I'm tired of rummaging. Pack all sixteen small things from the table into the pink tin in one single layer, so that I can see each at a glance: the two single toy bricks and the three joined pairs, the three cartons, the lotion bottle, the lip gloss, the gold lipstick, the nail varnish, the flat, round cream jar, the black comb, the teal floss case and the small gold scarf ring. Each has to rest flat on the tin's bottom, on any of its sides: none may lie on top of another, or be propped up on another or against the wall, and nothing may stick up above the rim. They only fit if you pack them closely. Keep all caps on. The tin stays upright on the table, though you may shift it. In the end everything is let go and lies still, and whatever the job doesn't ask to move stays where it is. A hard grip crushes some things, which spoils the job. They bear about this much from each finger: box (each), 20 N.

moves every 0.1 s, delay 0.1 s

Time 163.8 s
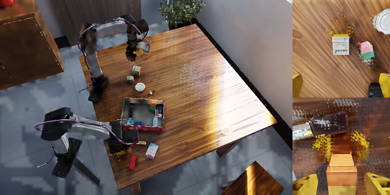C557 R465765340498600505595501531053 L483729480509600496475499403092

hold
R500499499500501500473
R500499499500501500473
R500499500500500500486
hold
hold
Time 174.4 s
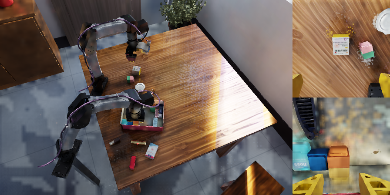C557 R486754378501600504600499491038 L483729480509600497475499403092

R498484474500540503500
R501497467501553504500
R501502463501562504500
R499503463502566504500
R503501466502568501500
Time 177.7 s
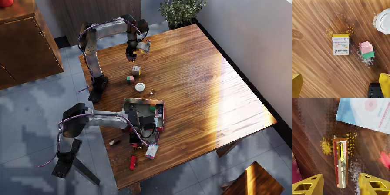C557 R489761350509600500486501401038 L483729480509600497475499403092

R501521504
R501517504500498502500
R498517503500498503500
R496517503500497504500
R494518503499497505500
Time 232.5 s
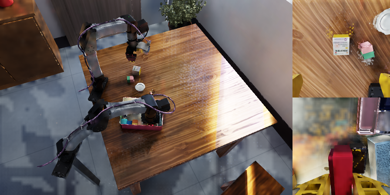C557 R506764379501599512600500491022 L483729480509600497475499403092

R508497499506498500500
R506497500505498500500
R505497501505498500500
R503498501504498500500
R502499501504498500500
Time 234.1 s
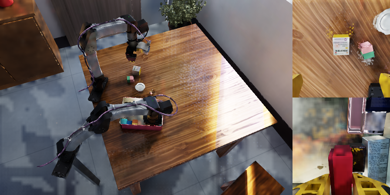C557 R508764378500599517600501492025 L483729480509600497475499403093

hold
hold
hold
hold
hold
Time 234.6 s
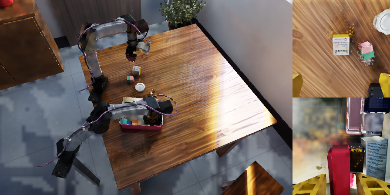C557 R509763379501599517600500492032 L483729480509600497475499403093

R496494498499500502500
R492486497499500504500
R490466496499501503500
R489449494499502503500
R486448486501511500500
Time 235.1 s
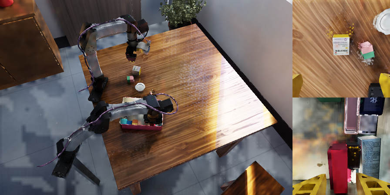C557 R509759379502598517600499492032 L483729480509600497475499403093

R483453477504519497500
R465457460504532499500 L504510502501500499472
R465445452506541494500 L509520504503501498472
R465436450506547491540 L510544505504501499484
R465436450505549490540 L511562506504501499500
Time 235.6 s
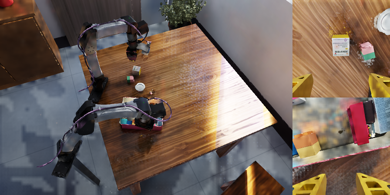C557 R496747365502599517593504465041 L483733480509600496475499403066

R461443450504550492540 L505559503503500502500
R457451448503551494523 L501549500501500504500
R455454445502551495513 L504527502
R454455443500552495500 L504514503
R451455442499552495500 L504507503
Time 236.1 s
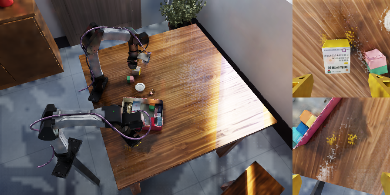C557 R479728345519597517558502418093 L483750479506600495475496403065

R446458442498551497500 L502506502
R445461444498550498500 L500506501
R445463446498548498500 L500506500
R457471458498539499500 L499506500
R468477469498529498500 L499505500
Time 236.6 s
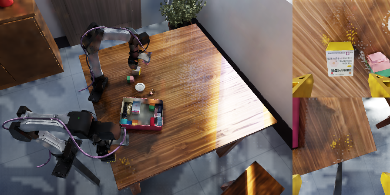C557 R463713325532595503502502400093 L484751480506600497475498403065

R481483483498518498500 L499503500
R488485490497511497500
R491485493496507497500
R491485494496506497500
R492485494496505496500
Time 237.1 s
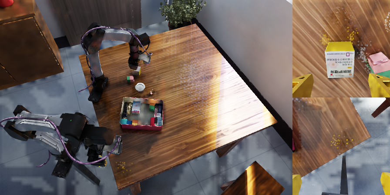C557 R459712320530595499486504401093 L483752480505600497475498403065

R492485494496505496500
R493487495496504497500
R495492496497502498500
R498498497
hold
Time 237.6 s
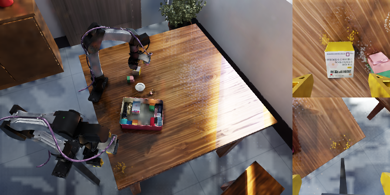C557 R457707319534594494482501402093 L483752480505600497475498403065

hold
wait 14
L501504502501500499500
L502507504502500498500
L502512505
L504513507502499497500
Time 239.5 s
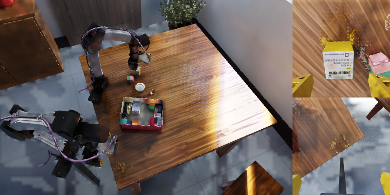C557 R457707319534594494482500402093 L483753479505600497475498403065

L504513507502499497500
L505512507502499498500
L504510507
L503509506
L500509504500499500500
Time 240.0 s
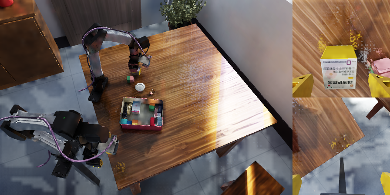C557 R457708319533594494482500402093 L483758480506600498475499403065

L498509503
L498507503
L499505503
L500503504
L501502505
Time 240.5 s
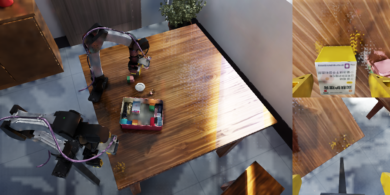C557 R457708319533594494482500402093 L482760479505600497475498403065

L501501505
L501501505
L501501505
L500501504
L500501503
hold
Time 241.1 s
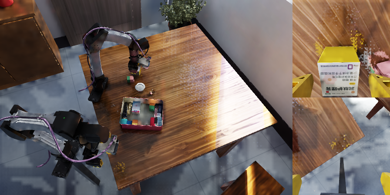C557 R457708319533594494482500402093 L483760480506600498476499403065

hold
hold
hold
L500500500500500501495
L500500500500500501495
L500500500500500500495
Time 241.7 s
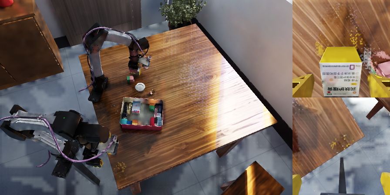C557 R457708319533594494482500402093 L483761480506600498476499403062

L500499500500500500495
L500498500500500500495
L500498500500500500495
L500498500500500500495
L501498500500500500495
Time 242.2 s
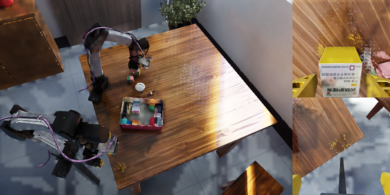C557 R457708319533594494482500402093 L483761480505600497476499403054

L500498500500500500495
L501498500500500500495
L500498500500500500495
L501498500500500500495
L500498500500500500495
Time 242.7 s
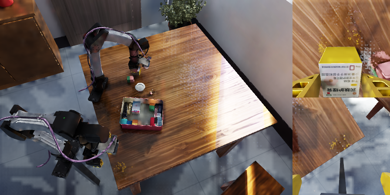C557 R457708319533594494482500402093 L483761480505600497476499403045

L500498500500500500495
L500498500500500500495
L500499500500500500495
L500499500500500500495
hold
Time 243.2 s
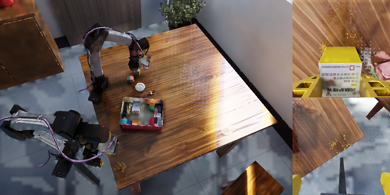C557 R457708319533594494482500402093 L483761480505600498476499403039

hold
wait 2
L496492497499500502500
L493484495498500503500
L491464494497500504500
L490448493497500504500
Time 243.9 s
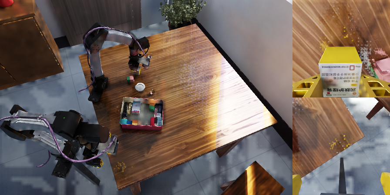C557 R457708319533594494482500402093 L482758480503600496476497403037

L494439486499505502500
L497440477500511501500
L500460455500523502500
L506477439500535502500
L508492426500543503500
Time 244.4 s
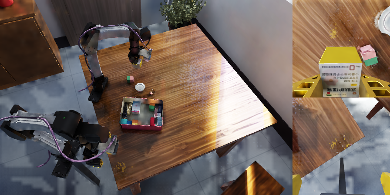C557 R457708319533594494482500402093 L485738474504600498465500406037

L509497424500546502500
L509499424501547502500
L509499425501548501500
L510499426502548501500
L512500427502548501500
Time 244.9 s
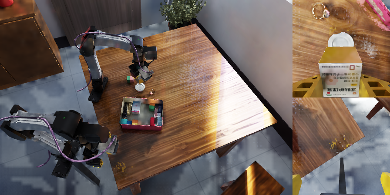C557 R457708319533594494482500402093 L491736442501600497417499445037

L513503429503546502500
L512505432503545503500
L511509446502535502500
L509512458502527501500
L503519474502515501500
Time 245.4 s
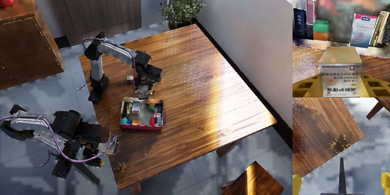C557 R457708319533594494482500402093 L497736413500600498400500498037

L502523482501508501500
L503518489501504500500
L504516492500503500500
L502514495
L502513496
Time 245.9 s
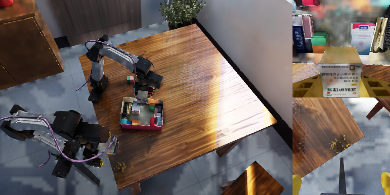C557 R457708319533594494482500402093 L497739409498600500400498505037

L501512496
L501512496
L501511496
L501508497
L501503498
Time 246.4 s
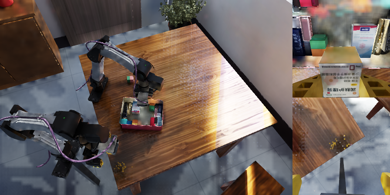C557 R457708319533594494482500402093 L497742408498600500400498506037

hold
hold
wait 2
L502507499497500499500
L506514497493500498500
L507520499492500498500
